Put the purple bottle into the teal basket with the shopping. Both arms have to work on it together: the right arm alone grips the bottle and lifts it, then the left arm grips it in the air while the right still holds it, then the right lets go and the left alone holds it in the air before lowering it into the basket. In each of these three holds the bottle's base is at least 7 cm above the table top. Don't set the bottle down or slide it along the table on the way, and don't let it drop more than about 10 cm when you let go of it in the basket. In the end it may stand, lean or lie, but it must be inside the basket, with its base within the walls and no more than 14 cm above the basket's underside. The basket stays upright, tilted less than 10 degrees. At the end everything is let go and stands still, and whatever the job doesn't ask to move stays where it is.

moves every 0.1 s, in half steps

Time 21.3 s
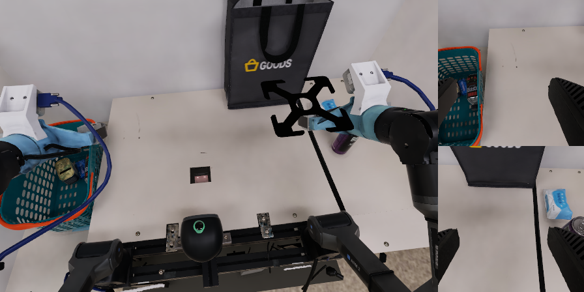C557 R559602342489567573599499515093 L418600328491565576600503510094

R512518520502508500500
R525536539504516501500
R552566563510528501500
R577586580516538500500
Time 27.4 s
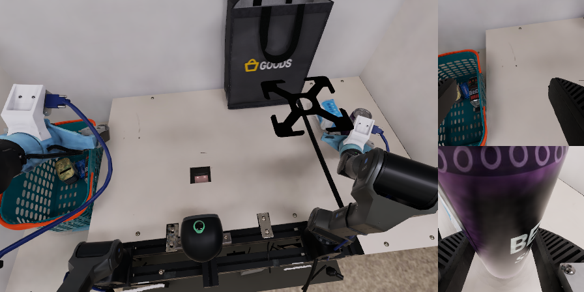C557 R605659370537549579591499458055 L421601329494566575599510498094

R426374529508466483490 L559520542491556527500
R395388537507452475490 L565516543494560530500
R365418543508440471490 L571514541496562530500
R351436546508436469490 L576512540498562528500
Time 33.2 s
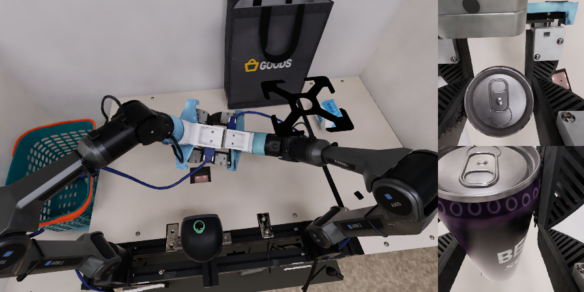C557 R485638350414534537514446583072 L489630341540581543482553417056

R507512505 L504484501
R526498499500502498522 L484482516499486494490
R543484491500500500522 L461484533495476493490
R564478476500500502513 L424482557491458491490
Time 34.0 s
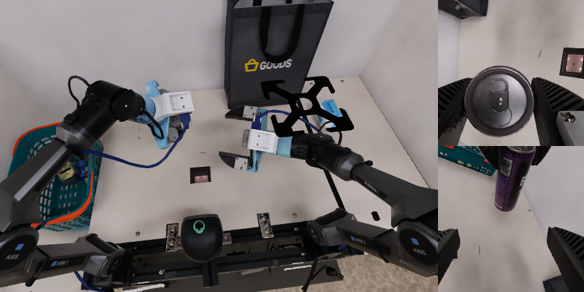C557 R500631346415533540516444581092 L465626356525583550524545414056

R513514479494496497500 L350490552488430484490
R504514486 L350492537490430483490
R501512490 L347494529490430483490
R501512492 L347496517490430483490
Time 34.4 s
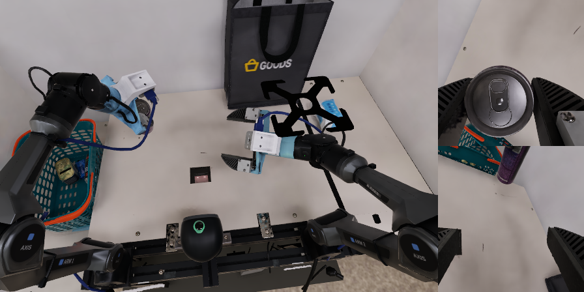C557 R501632345415534539515445582093 L439625362511584553560537429056

R501510492 L346494507492430481490
R499508494 L345498495492428481490
R499506496 L347502485494428481490
R500504498 L350506473495428479490
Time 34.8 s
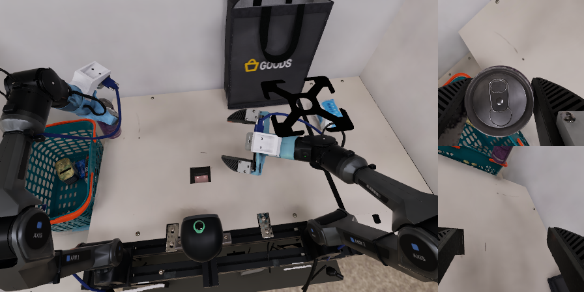C557 R501633344414535538515445583093 L413624361497586551587528458056

L353506463497428479490
L359508452499428480490
L362508442501428480490
L370512431501428480490
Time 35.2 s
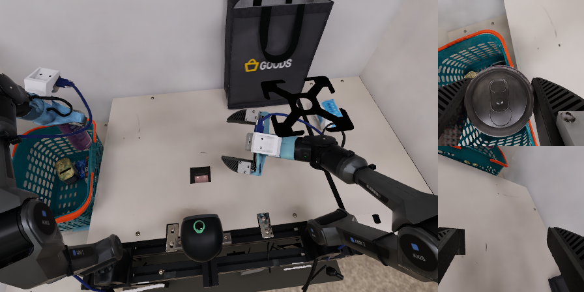C557 R501633344414535538514446583093 L389625353485587547598518497056

L375514424503428480490
L384518413503430478490
L391520406505430478490
L409520408505436480490
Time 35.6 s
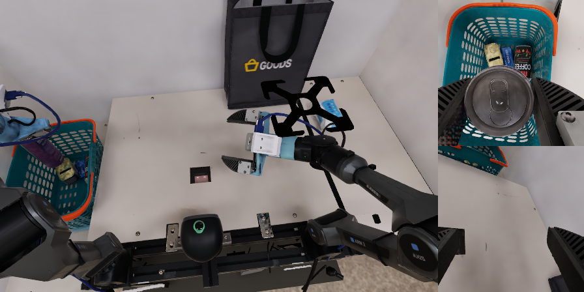C557 R501633344414535538514445583093 L369627339476588541593508537056

L424520414504442482490
L448516433504456486490
L466514449503468488490
L485510474503482492490
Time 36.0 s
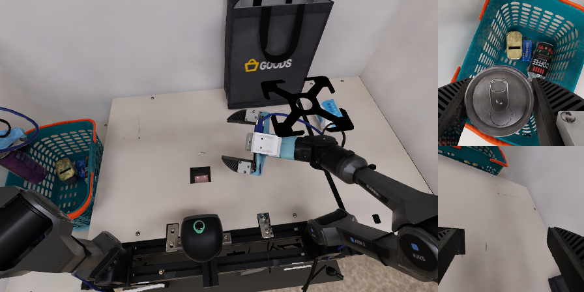C557 R501633344414535538514445583093 L360628328471589536581503558056

L498508488503490494490
L502506496502496496490
L504506499
L504504501
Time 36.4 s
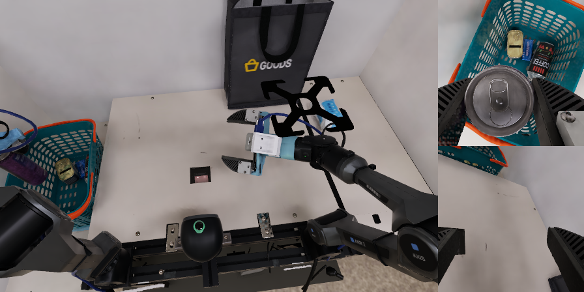C557 R501633344414535538514445583093 L360629327472589536580501560056

hold
hold
hold
hold
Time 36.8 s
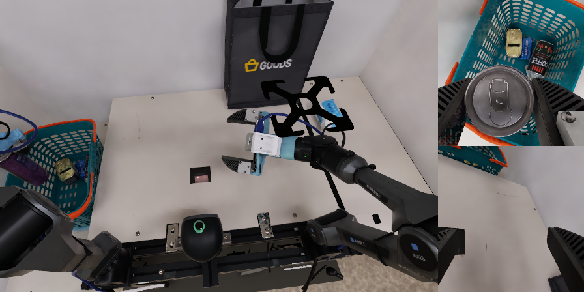C557 R501633344414535538514446583093 L360630327472589536580501560056

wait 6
L498526504496500498490
L495554507494500497490
L493596511493502495490
L490628515491502493490
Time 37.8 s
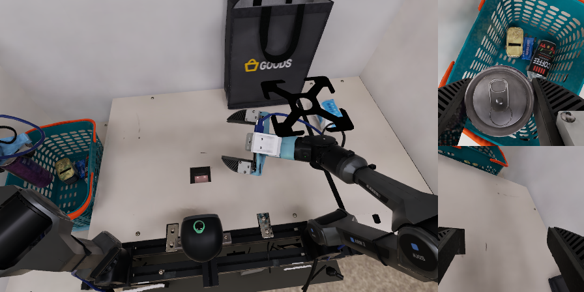C557 R501633344414535538514446583093 L359638328473590535579500562056

L490648515489504493490
L492650517491504495490
L494646515494506497490
L496644514
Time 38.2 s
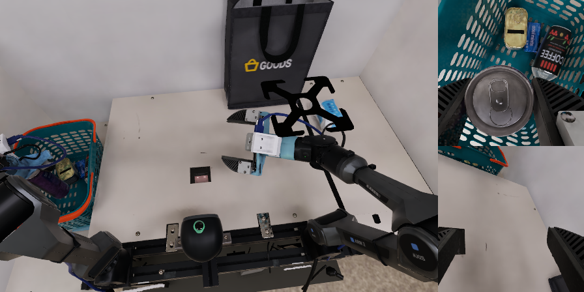C557 R501633344414535538514446583093 L358662329476592531579500561056

L497630512
L499618510
L501588506
L503566504
